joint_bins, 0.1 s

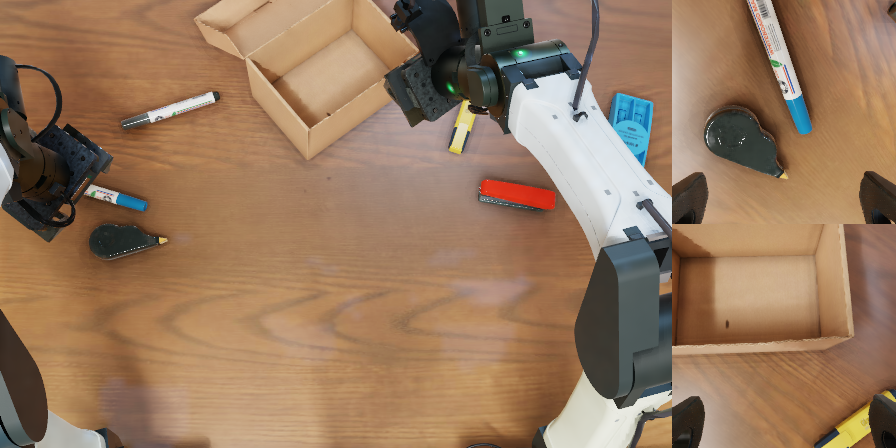R joints 14 108 86 -33 -12 -20, 470 -106 165, 50 33 -80, 59 -81 3, 77. L joints 12 100 71 -53 10 -39, 341 300 111, 19 -13 -97, 77 -60 23, 72. Camera 22 23 914, 32 -3 -95, -3 -100 3

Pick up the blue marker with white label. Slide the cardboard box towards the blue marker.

127 139 144 120 127 127 187 129 139 140 119 127 122 172
